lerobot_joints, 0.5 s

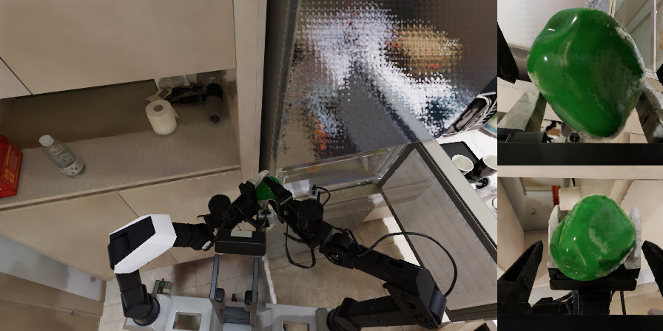R joints 55 77 -55 -13 -20 85, 277 -66 376, 78 58 -23, -15 -19 -97, 101. L joints -59 101 -56 -54 21 84, 314 -54 365, 78 -63 1, -15 -20 -97, 79. Camera -94 -30 1048, 57 4 -82, 6 -100 -1
{"right_j1.pos": 55.3, "right_j2.pos": 77.0, "right_j3.pos": -54.9, "right_j4.pos": -13.2, "right_j5.pos": -20.0, "right_j6.pos": 85.0, "right_grip.pos": 100, "left_j1.pos": -59.3, "left_j2.pos": 100.8, "left_j3.pos": -55.7, "left_j4.pos": -54.0, "left_j5.pos": 20.9, "left_j6.pos": 83.6, "left_grip.pos": 79}

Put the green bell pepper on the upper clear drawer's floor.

{"right_j1.pos": 54.1, "right_j2.pos": 78.4, "right_j3.pos": -55.6, "right_j4.pos": -13.8, "right_j5.pos": -18.5, "right_j6.pos": 84.8, "right_grip.pos": 60, "left_j1.pos": -59.3, "left_j2.pos": 100.8, "left_j3.pos": -55.7, "left_j4.pos": -54.0, "left_j5.pos": 20.9, "left_j6.pos": 83.6, "left_grip.pos": 39}
